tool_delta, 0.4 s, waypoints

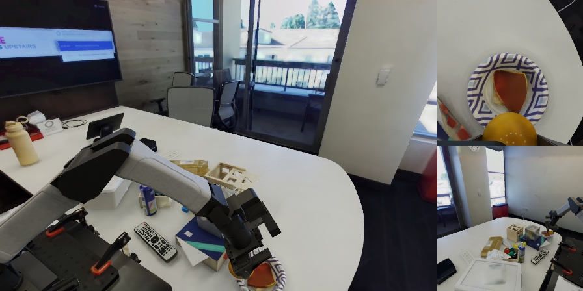R 61 557 383, 46 88 11, 22 0 -97, 68. Camera 654, 0 44 90, 100 0 0

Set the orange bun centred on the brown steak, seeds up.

R526500531500500500493
